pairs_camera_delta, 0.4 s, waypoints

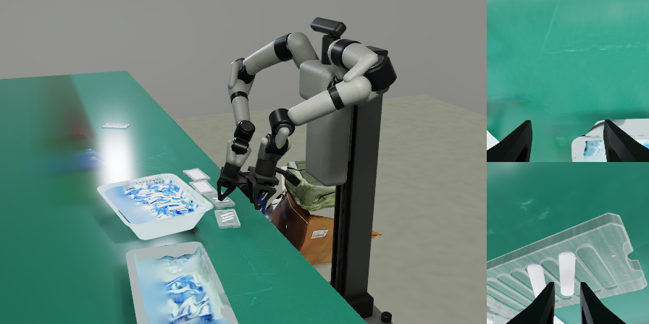R -78 123 2040, -34 88 33, -4 34 -94, 17. L 36 117 1659, -25 93 26, 26 32 -91, 47. Camera 839, 0 -94 -34

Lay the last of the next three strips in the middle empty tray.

R: position x=-36 y=-24 z=-7 rotation rx=-0.3 ry=-7.3 rz=-2.1 grip=+5 | L: position x=+1 y=+0 z=-2 rotation rx=-0.1 ry=-0.3 rz=-0.1 grip=+1
